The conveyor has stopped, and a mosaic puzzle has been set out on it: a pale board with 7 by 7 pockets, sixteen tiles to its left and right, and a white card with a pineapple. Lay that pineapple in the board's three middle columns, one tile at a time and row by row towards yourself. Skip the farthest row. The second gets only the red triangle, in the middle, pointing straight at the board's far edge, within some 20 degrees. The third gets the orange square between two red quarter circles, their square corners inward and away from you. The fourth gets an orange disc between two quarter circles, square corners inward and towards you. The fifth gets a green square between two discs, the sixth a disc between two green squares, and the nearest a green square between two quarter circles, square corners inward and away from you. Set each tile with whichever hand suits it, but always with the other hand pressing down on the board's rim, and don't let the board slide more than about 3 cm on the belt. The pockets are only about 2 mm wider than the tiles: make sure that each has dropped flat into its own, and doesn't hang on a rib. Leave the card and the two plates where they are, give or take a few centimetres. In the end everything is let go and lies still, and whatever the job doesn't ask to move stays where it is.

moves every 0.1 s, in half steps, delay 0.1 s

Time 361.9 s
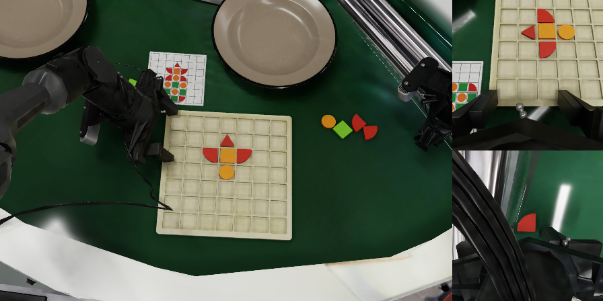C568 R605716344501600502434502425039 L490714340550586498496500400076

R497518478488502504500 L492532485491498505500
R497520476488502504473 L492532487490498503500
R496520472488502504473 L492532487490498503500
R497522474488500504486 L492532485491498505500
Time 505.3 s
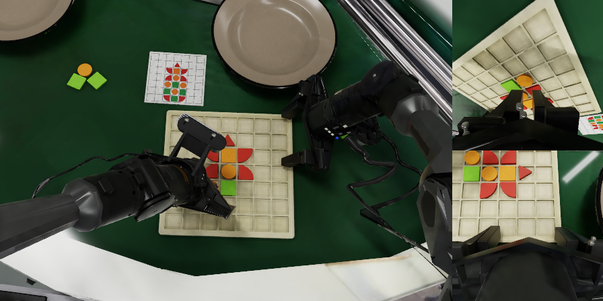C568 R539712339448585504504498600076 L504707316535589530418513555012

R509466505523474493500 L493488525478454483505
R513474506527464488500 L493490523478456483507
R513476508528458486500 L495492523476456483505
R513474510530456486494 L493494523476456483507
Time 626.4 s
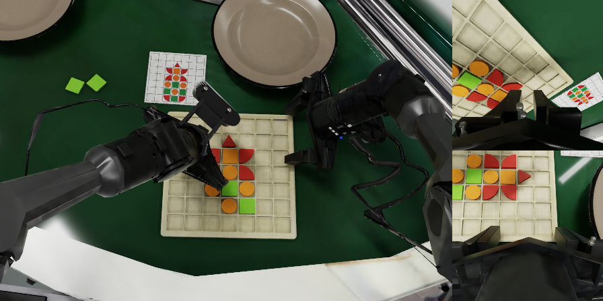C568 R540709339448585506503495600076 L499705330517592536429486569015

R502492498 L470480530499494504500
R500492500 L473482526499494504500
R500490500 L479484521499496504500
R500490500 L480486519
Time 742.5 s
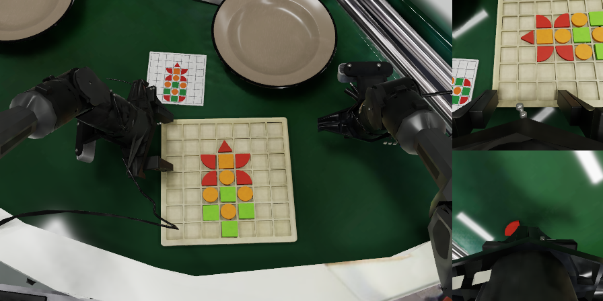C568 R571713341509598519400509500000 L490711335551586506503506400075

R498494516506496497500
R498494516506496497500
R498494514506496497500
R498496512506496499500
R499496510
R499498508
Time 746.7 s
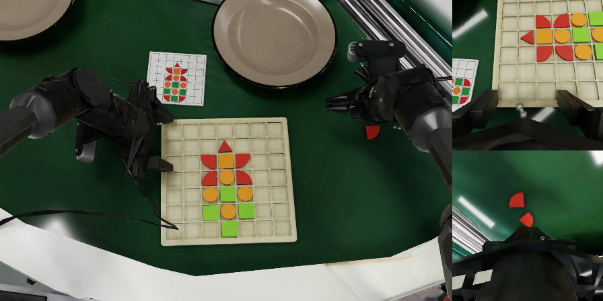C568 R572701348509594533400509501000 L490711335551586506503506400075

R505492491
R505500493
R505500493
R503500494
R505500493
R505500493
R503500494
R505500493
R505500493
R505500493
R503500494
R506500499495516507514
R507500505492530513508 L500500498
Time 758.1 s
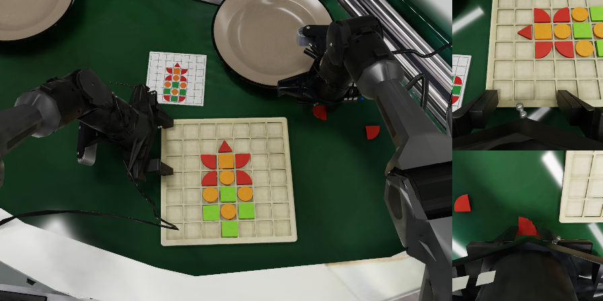C568 R552708349500600501400500497024 L490714334550586503503502400075

R452490458511506490490 L492534487491498505500
R456492459513506492490 L490534487489500506500
R457494453515506492490 L490534487489500506500
R448494444517506492490 L490534487491500505500
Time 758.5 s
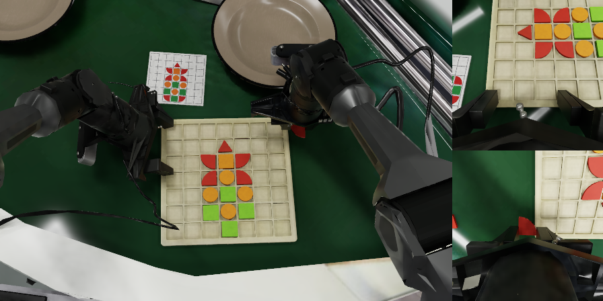C568 R542707340505600506400505500024 L490714334551586503503502400075

R460496461513504494490 L490534487491500505500
R459498461516502498490 L490534487489500506500
R458500455518500498490 L490534487489498506500
R448500446520500499490 L490534487489498506500
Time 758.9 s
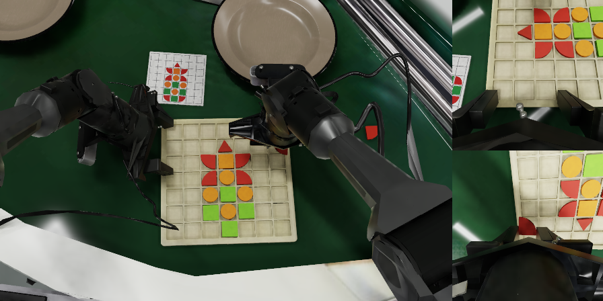C568 R534706332508599513400508502024 L490714334551586503503502400075

R461500463516498498490 L490534487489498506500
R461502463516498502490 L492534487489498506500
R458504457519496504490 L492534487489498506500
R446506447521496505490 L490534487489498506500
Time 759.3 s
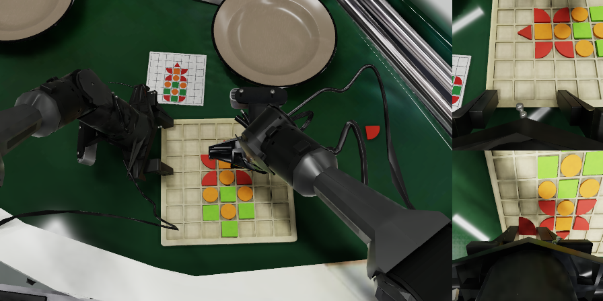C568 R527705324507597522400507502024 L490714334551586503503502400075

R459506463515496504490 L490534487489498506500
R459508463513496506490 L492534487489498506500
R456510457513494508490 L492534487489498506500
R446512447516492512490 L490534487489498506500
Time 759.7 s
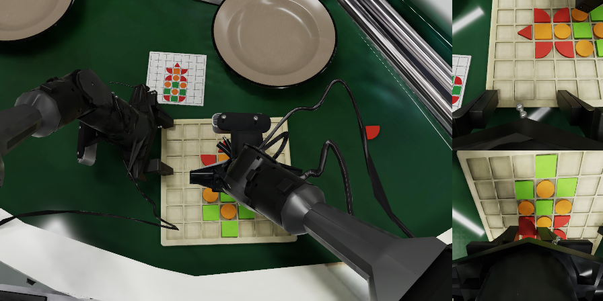C568 R519705316503596529400503502024 L490714334551586503503502400075

R459510463513492508490 L490534487489498506500
R461508467511494511490 L490534487489498506500
R464510471510494511490 L492534487489498506500
R463510467508494511490 L492534487489498506500
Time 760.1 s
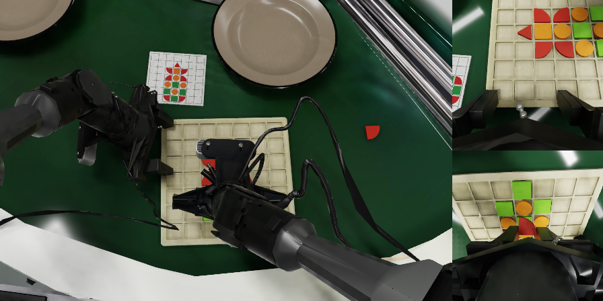C568 R512706309496593535400496499024 L490714334551586503503502400075

R466510470507492509490 L490534487489498506500
R473510475505492507490 L490534487489498506500
R478510483505494505490 L490534487489498506500
R484510488504494503490 L492534487489498506500
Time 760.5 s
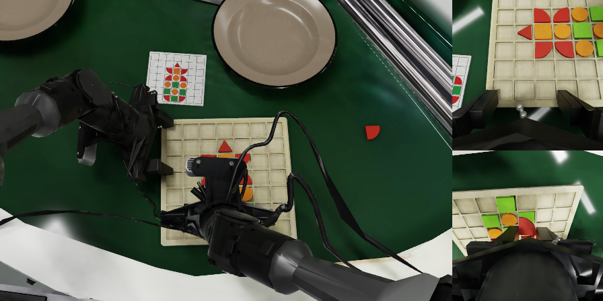C568 R506706304490592538400490497024 L490714334551586503503502400075

R491514493504496497490 L492534487489498506500
R496520499501496492490 L490534487489498506500
R498526500500496488490 L490534487489498506500
R500530502498498486490 L492534487489498506500
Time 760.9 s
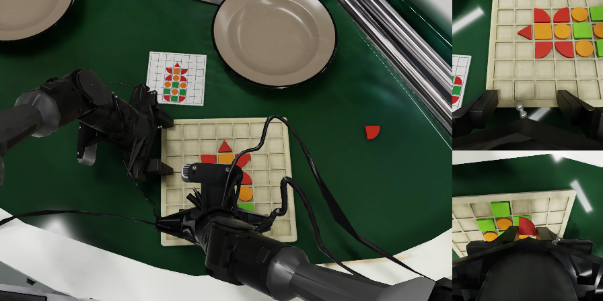C568 R505707302489592538401489497024 L490714334551586503503502400075

R500526502498498486490 L490534487489498506500
R501520504501498490490 L492534487489498506500
R502514502501496492490 L492534487489498506500
R502512502501496494490 L490534487489498506500
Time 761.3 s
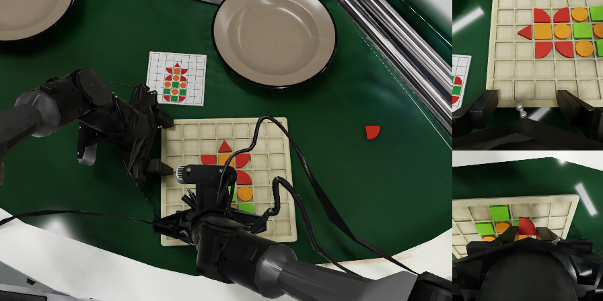C568 R504710302493592537400493497024 L490714334551586503503502400075

R503510504501496494490 L490534487489498506500
R502510502501498494490 L492534487489498506500
R502510502501496494490 L492534487489498506500
R503512504501496494490 L490534487489498506500
R501510504501496494490 L490534487489498506500
R501510504501496494490 L492534487489498506500
R501510504501496494490 L490534487489498506500
R502512502501496494490 L490534487489498506500
R502512502501496494490 L492534487489498506500
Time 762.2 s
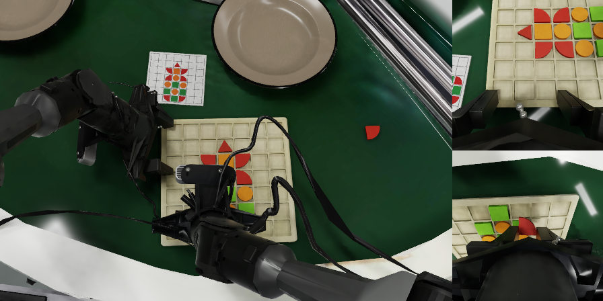C568 R504710302493592537400493497024 L490714334551586503503502400075

R502508502 L490534487489498506500
R502506502 L490534487489498506500
R502506502 L492534487489498506500
R502506502 L490534487489498506500
R503506504 L490534487489498506500
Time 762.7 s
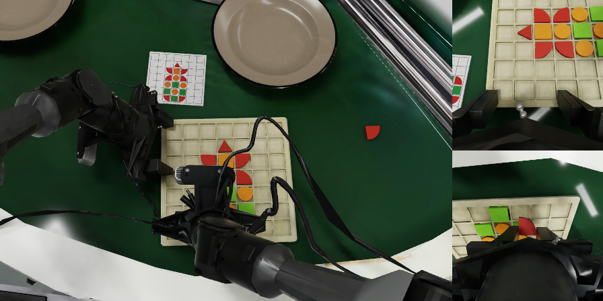C568 R504710302493593537400494497024 L490714334551586503503502400075

R502506502 L492534487489498506500
R502504502 L492534487489498506500
L490534487489498506500
L490534487489498506500
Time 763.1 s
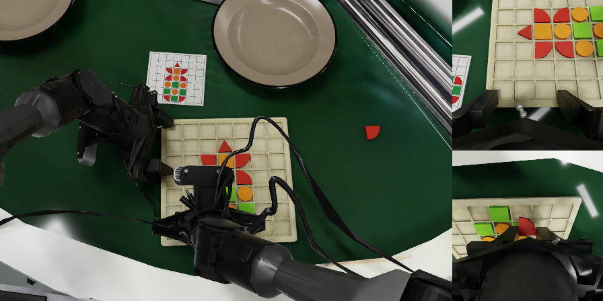C568 R504711302494592538400495496024 L490714334551586503503502400075

R502508500 L492534487489498506500
R502512500499500496490 L490534487489498506500
R502514500 L490534487489498506500
R500516500497502496490 L492534487489498506500
R500516500 L490534487489498506500
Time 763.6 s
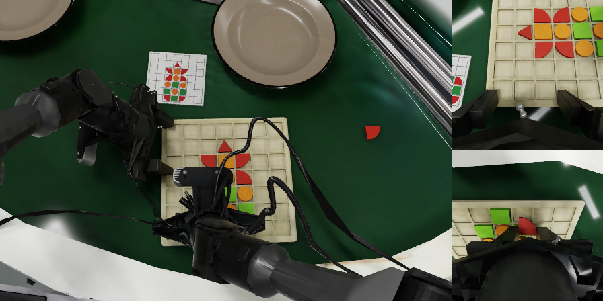C568 R505712302496593537400497495024 L490714334551586503503502400075

R502516500497502496490 L490534487489498506500
R504516497 L490534487489498506500
R506516497496502497490 L492534487489498506500
R516516496496504497490 L492534487489498506500
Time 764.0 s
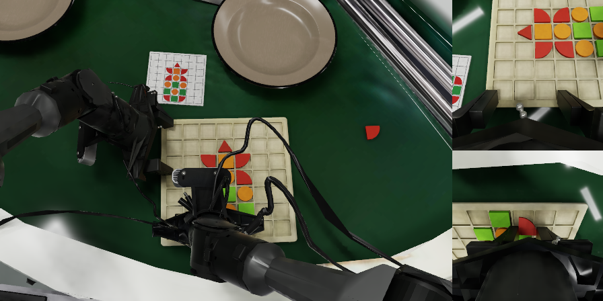C568 R505714303497593537400498495024 L490714334551586503503502400075

R526518497495504495490 L490534487489498506500
R534518498495506495490 L490534487489498506500
R544520496493508493490 L492534487489498506500
R540520485493504493490 L492534487489498506500
R536520471493500491490 L490534485489498506500
R529518474495500493490 L490534487489498506500
R523516479495500493490 L490534487489498506500
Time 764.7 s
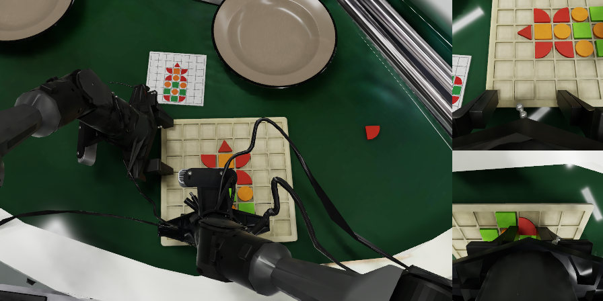C568 R507714302497593536400499496024 L490714334551586503503502400075

R523518479495502493490 L490534487489498506500
R525520476495500491490 L490534485489500506500
R520520469495498491490 L490534487489500506500
R513520464495496491490 L492532487491498505500
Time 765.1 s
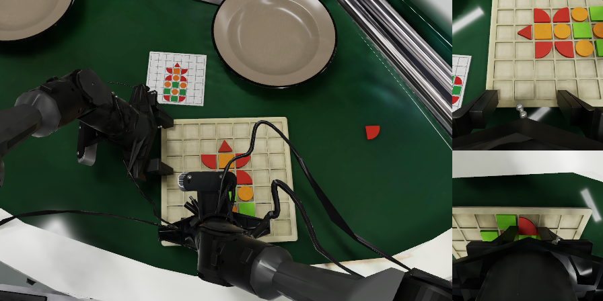C568 R507714301497593536400499494024 L490714334551586503503502400075

R514518470495498493490 L492532487491498505500
R513516478495500495490 L490532487491498505500
R517520478493502495490 L490532487491498507500
R519522477493502493490 L490532487491500507500
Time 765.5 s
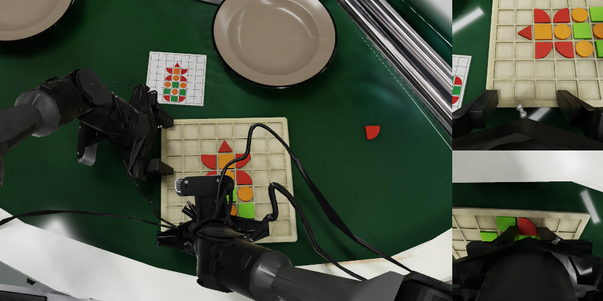C568 R507714300497593536400500492024 L490714334551586503503502400075

R524520485493506493490 L490532487491498505500
R529520490493508495490 L490532487491498505500
R531520492493510495490 L490532487491498507500
R523518491493508495490 L490532487491500507500
R517514490494506497490 L490532487491498505500
R511510492496506499490 L490532487491498505500
R507508493496504499490 L490532487491498507500
R503506494 L490532487491498507500
R503506494 L490532487491498505500
R505508493 L490532489491498505500
R505508493 L490532487491498507500
R505508493 L490532487491498507500
R505508493 L490532487491498505500
R505508493 L490532489491498505500
R505508493 L490532487491498507500
R505506495 L490532487491498507500
R503506496 L490532487491498505500
R505506495 L490532489491498505500
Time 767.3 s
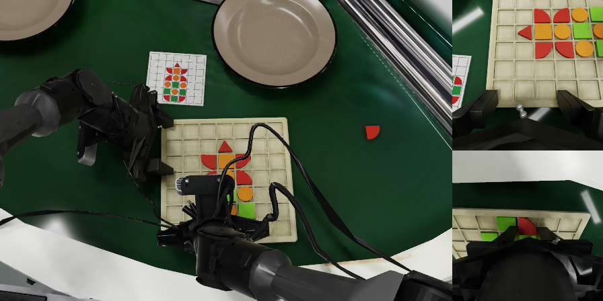C568 R507714300497593536400500493024 L490714334551586503503502400075

R505506495 L490532487491498507500
R503506496 L490532487491498507500
R505506495 L490532487491498505500
R503506496498500498514 L489532489491498505500
R503506496500500498509 L490532487491498507500
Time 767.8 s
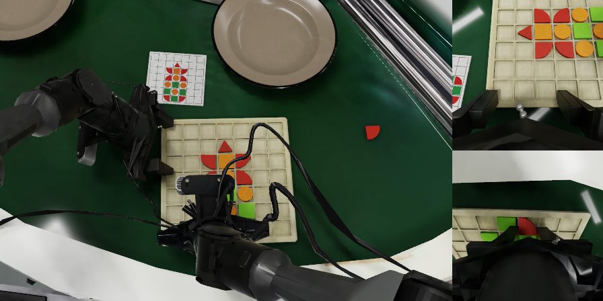C568 R507714300498593536400500493025 L490714334551586503503502400075

R502490498502500502505 L490532487491500507500
R500476502505500505500 L490532487491498505500
R497466506505500507500 L490532487491498505500
R493460509508500511500 L490532487491498507500
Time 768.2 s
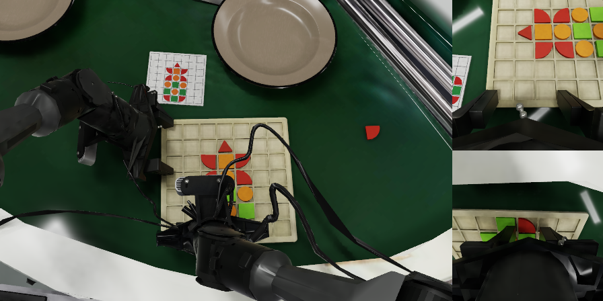C568 R506713299497593536400499493033 L490714334551586503503502400075

R493470509505500507500 L490532487491500507500
R493482511505500505500 L490532487491498505500
R495494511502500502478 L490532487491498505500
R495500511502500500478 L490532487491498507500
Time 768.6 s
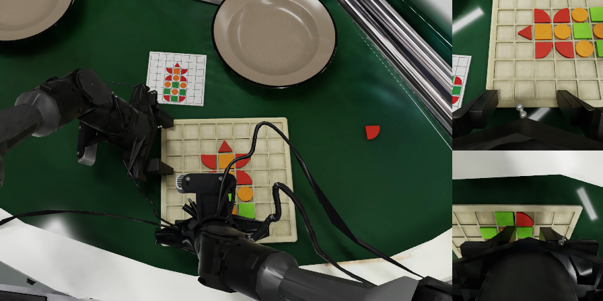C568 R506710299494593537400496493027 L490714334551586503503502400075

R497512508500500498479 L490532487491500507500
R499524508499500494488 L490532487491498505500
R505526505497500492500 L490532487491498505500
R508524501497500492500 L490532487491498507500
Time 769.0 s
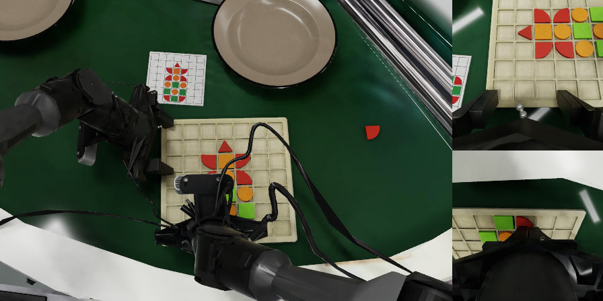C568 R506713299497594535400499494000 L490714334551586503503502400075

R518516502 L490532487491498507500
R529518502497502494500 L490532487491498505500
R529516504497504494500 L490532489491498505500
R533512504499504494500 L490532487491498507500
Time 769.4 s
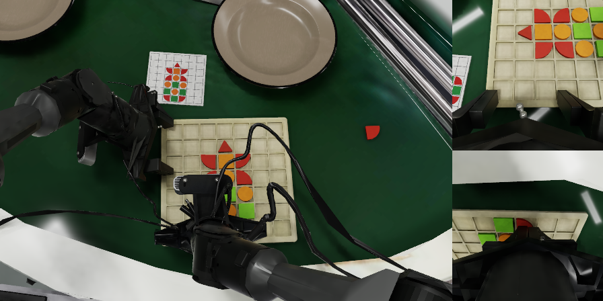C568 R506714300498594535400500494000 L490714334551586503503502400075

R531514502499504494500 L490532487491498507500
R528516500497502492500 L490532487491498505500
R517514488497496492500 L490532489491498505500
R507512477499492492500 L490532487491498507500
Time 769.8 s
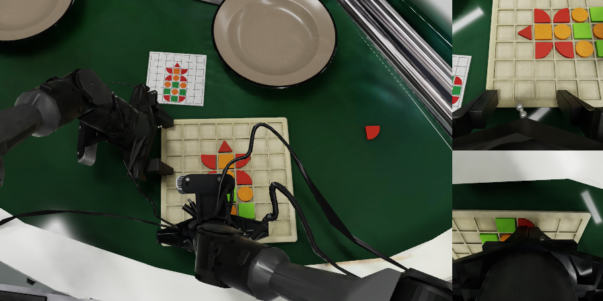C568 R507714300498594535400500494000 L490714334551586503503502400075

R506512473499492492500 L490532487491498507500
R508510473499492494500 L490532487491498505500
R511512478497494494500 L490532489491498505500
R516514484497496494500 L490532487491498507500
R512512486 L490532487491498507500
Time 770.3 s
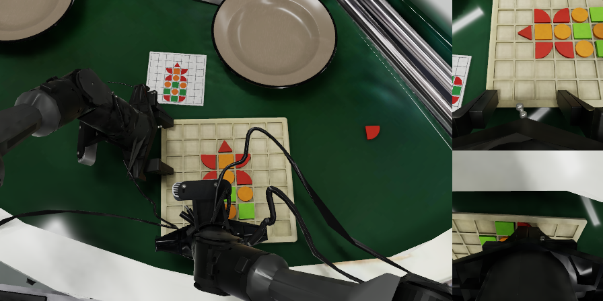C568 R506714298498594535400501491000 L490714334551586503503502400075

R511508489 L490532487491498505500
R511494494500500502500 L490532489491498505500
R512478498503502506500 L490532487491498507500
R510466499505502509500 L490532487491498507500
R504454501508502513500 L490532487491498505500
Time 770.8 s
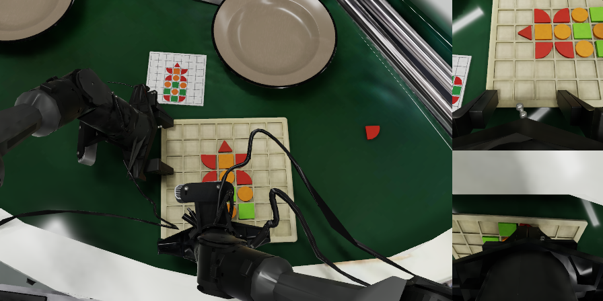C568 R507713297497594535400500491000 L490714334551586503503502400075

R503456504508500511500 L490532489491498505500
R503462504505500509500 L490532487491498507500
R503476504505500505500 L490532487491498507500
R504486503 L490532487491498505500
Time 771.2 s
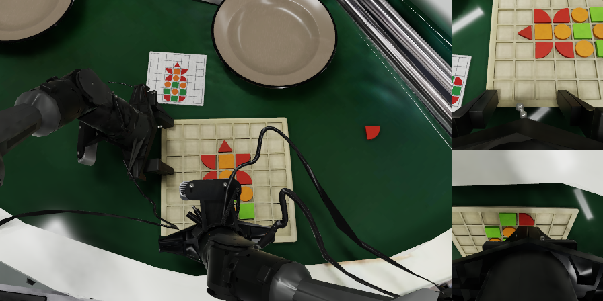C568 R507707297492592538401495491000 L490714334551586503503502400075

R506494503 L490532489491498505500
R504494503 L490532487491498507500
R504494503 L490532487491498507500
R503494504 L490532487491498505500
R503494504 L490532489491498505500
R503494504 L490532489491498507500
R503494504 L490532487491498507500
R503494504 L490532487491498505500
R503494504 L489532489491498505500
R501496504 L490532487491498507500
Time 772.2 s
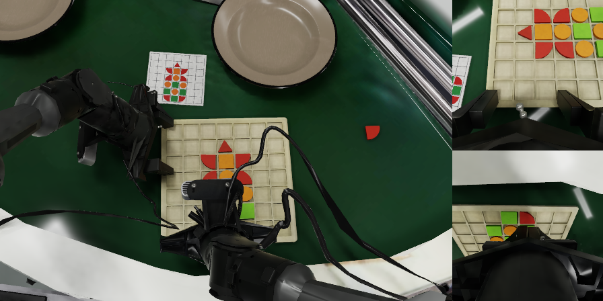C568 R507706297491592538401495491000 L490714334551586503503502400075

R501498504 L490532487491500507500
L490532487491498505500
L490532487491498505500
R525496519497502496514 L493522491495500505500
R549492538497504490507 L497510496498500502500
R567490546494504487500 L500502500500500500500
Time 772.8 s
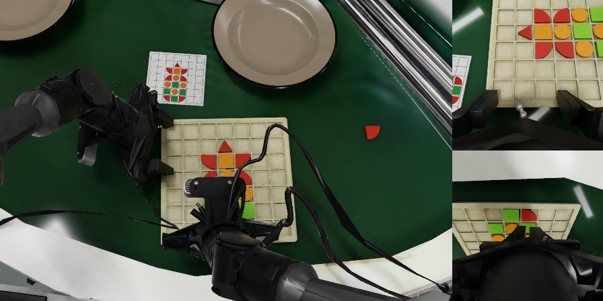C568 R509706298492592538400495492006 L490714334551586503503502400075

R573490547492504487500 L498492500502500500500
R571488547492504487505 L498484498504500499500
R567488548492504489505 L500476498506500497500
R565488550491504491508 L500470500508500497500
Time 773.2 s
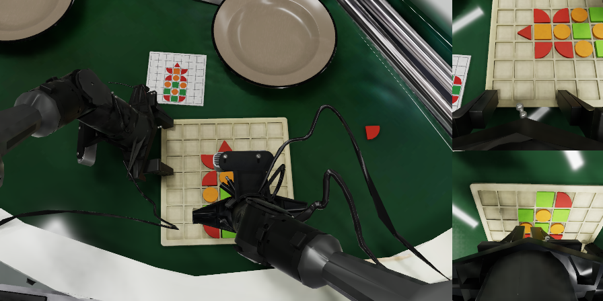C568 R522704306501594535400503495008 L489714334551586503503502400075

R565486552491504493506 L500464502510500497500
R563488552489504495500 L501464504512500496500
R563490552489504495506 L503468477509500495500
R563492552487502496505 L504472451507498495500
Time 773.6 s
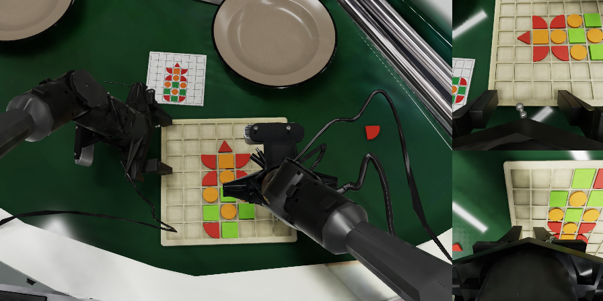C568 R534702314507595529400507499016 L489710333552585506504504400075

R563496550488502498500 L506474439507498495500
R565498550488502500506 L511480434509498495500
R565500552488502500506 L511484434509500495500
R563500552488502502500 L509490434507500495500
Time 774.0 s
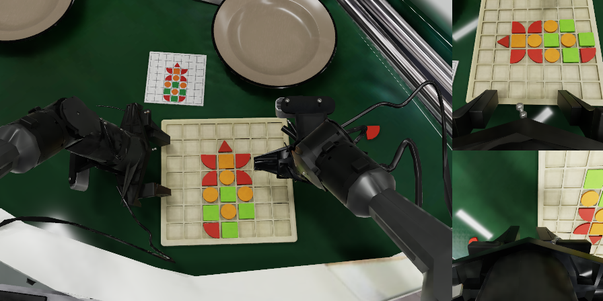C568 R546701322510597522400510501023 L489707322554584508505506400075

R563500552488500504506 L509496434506502497500
R563500552489498506506 L509502432506502499500
R561500552491498505500 L509506434506504499500
R561500552493496507505 L507512461502502502500
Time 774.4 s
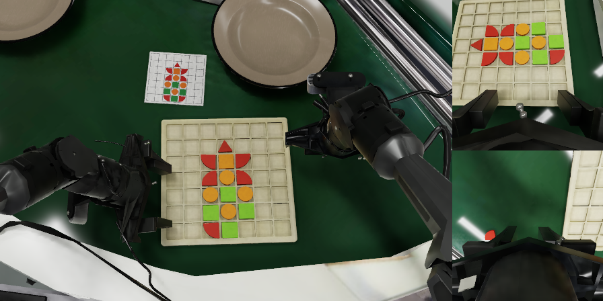C568 R557701330510598516400509501029 L490707309555583509504508400075

R561500552493496509505 L506518487498500502500
R559498551495496511500 L504518503499500504500
R539498537497496508500 L503518506
R530496530499496508506 L503512504
